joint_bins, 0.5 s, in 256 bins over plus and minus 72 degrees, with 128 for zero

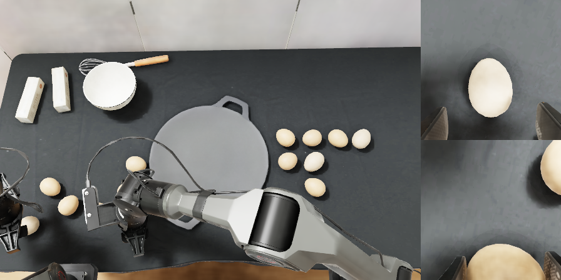R joints 71 137 -104 9 51 -39, 140 187 31, -8 24 -97, 97 24 -2, 49. L joints 27 80 -27 15 40 -96, 143 424 78, -6 16 -98, 93 36 1, 60. Camera -2 -8 866, 38 2 -92, -1 -100 -2

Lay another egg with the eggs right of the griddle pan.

110 99 163 130 123 123 111 128 128 128 128 128 128 150
